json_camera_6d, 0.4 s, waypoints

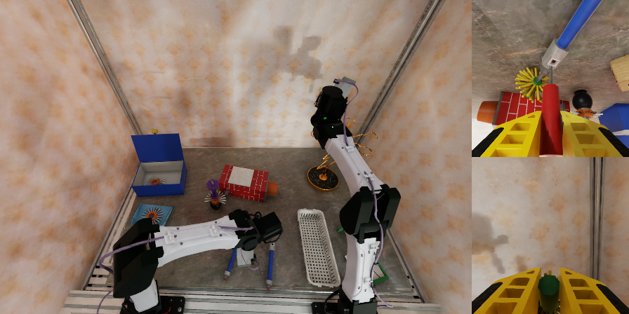R 376 -230 747, 58 -62 53, 81 52 -28, 16. L 20 264 721, -6 24 97, -99 10 -9, 15. Camera 823, -1 -69 -72
{"right": {"position": [0.376, -0.230, 0.747], "rotation": [0.097, -0.588, -0.803, 0.809, 0.517, -0.281], "gripper": 0.016}, "left": {"position": [0.020, 0.264, 0.721], "rotation": [0.123, 0.965, -0.233, -0.990, 0.105, -0.089], "gripper": 0.015}}

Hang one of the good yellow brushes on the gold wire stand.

{"right": {"position": [0.372, -0.225, 0.757], "rotation": [0.094, -0.610, -0.787, 0.798, 0.519, -0.307], "gripper": 0.000}, "left": {"position": [0.020, 0.265, 0.721], "rotation": [0.123, 0.965, -0.232, -0.990, 0.105, -0.089], "gripper": 0.000}}
